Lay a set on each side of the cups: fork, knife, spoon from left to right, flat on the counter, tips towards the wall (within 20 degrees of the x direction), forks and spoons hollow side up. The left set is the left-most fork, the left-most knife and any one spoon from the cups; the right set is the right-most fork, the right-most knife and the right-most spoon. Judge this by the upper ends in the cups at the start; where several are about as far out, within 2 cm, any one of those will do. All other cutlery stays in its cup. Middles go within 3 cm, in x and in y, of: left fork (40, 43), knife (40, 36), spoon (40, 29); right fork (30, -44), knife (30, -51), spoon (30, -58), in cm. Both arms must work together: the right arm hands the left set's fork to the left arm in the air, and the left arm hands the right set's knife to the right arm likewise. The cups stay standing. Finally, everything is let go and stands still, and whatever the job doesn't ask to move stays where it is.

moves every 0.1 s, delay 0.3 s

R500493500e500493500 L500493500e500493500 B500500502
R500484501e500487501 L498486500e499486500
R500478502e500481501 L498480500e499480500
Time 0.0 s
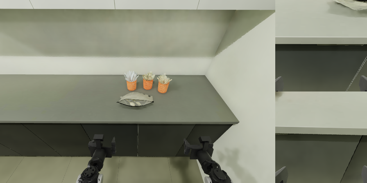C541 R579654327499537593600499502089e574642168 L456655328502537593600499498089e461643169 E500542

R500475501e500478501 L498478500e500478500
R500475501e500478501 L498477500e500477500
R500475501e500478501 L499477500e500477500
R500475501e500478501 L499477500e500477500
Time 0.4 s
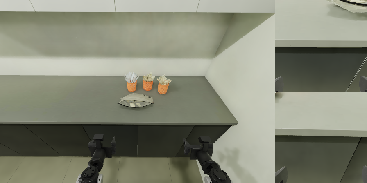C543 R577659321499537593600499502089e573646162 L454658322502537593600499499089e460647163 E500542

R500475501e500478501 L499477500e500477500
R500475501e500477501 L499478500e499477500
R500474502e500477501 L499478500e499477500
R500475501e500477501 L499477500e500477500
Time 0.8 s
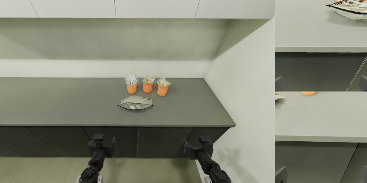C542 R579657324500537593600499500089e571644164 L455656326503537593600499497089e459645167 E500542

R500476500e500477500 L499477500e500477500
R500477500e500477500 L499477500e500477500
R500476501e500477501 L499477500e500477500
R500476501e500477501 L499477500e500477500
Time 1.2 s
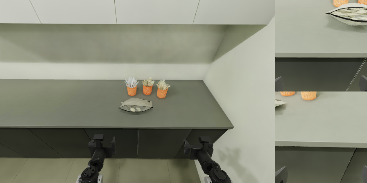C542 R582654328500537593600499501089e575642168 L459654330503537593600499497089e463643171 E500542

R500476500e500477500 L499477500e500477500
R500477500e500477500 L499477500e500478500
R500477500e500477500 L500477500e500477500
R500477500e500477500 L500478500e500477500
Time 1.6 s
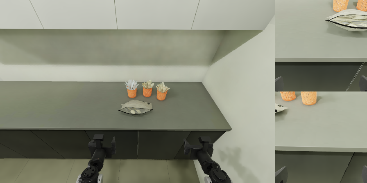C542 R575657327499537593600499501089e569644167 L452657328502537593600499498089e456645169 E500542

R500477500e500477500 L500477500e500477500
R500476501e500478501 L500477500e500477500
R500476501e500478501 L500477500e500477500
R500476500e500477500 L500477500e500477500
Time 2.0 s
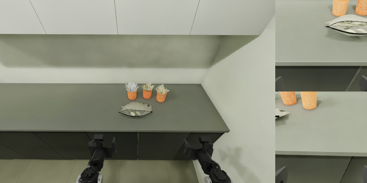C542 R578656325499537593600499502089e573644165 L455656325502537593600499499089e460645166 E500542

R500477500e500477500 L500477500e500477500
R500482500e500482500 L500482500e499482500
R500489500e500489500 L499489500e500489500
R500495500e500494500 L499496500e500495500
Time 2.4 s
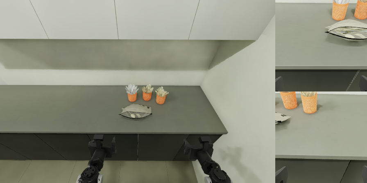C542 R583655326499537593600499501089e577643167 L459655327502537593600499498089e464645168 E500542

Re500496500 Le500496500
Re500497500 Le500497500
Re500496500 Le500497500
hold
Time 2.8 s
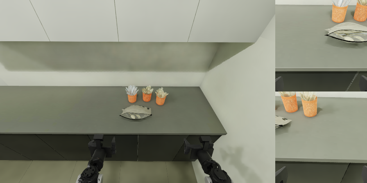C542 R578656324499536593600499501089e572644165 L455657326503537593600499498089e459646167 E500542

hold
hold
hold
L500498500
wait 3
R505499502500497500500 L509499502500501500500
R510500505500494500500 L518498504500503500500
R523501510500489500481 L537498508500506500490
R531500515501484500481 L549497512501508500490
R536498518502483499475 L558498514501509500485
R525497514501488498486 L533498510501505500491
